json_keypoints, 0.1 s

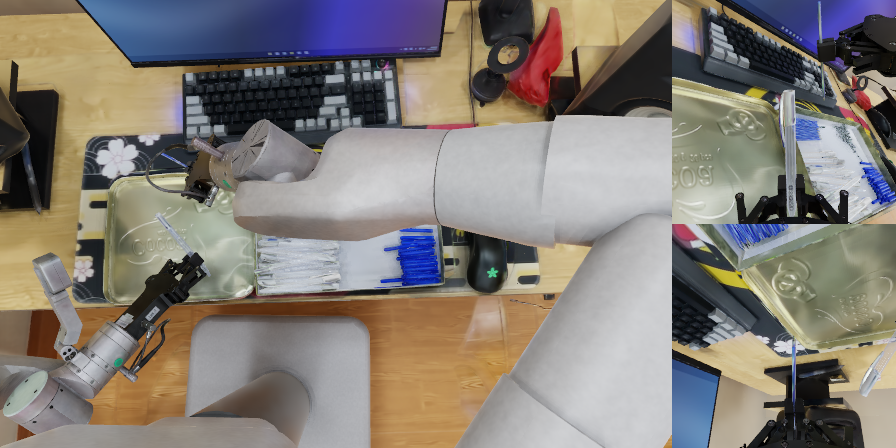R 394 34 161, 28 58 -76, -92 39 -4, 1. L 277 57 77, 77 -54 -33, -24 -73 65, 8. Camera 164 -166 768, 23 0 -97, -2 -100 -1
{"right": {"points": [359.8, -35.6, 252.4, 403.5, 30.2, 161.5, 384.1, 38.5, 160.6]}, "left": {"points": [184.5, 122.5, 116.3, 273.8, 47.0, 86.0, 280.5, 67.5, 67.8]}}

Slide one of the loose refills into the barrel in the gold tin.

{"right": {"points": [354.3, 7.4, 267.8, 404.7, 75.9, 182.5, 387.5, 86.1, 182.9]}, "left": {"points": [184.3, 122.2, 116.3, 274.6, 49.7, 83.4, 279.3, 64.2, 70.4]}}
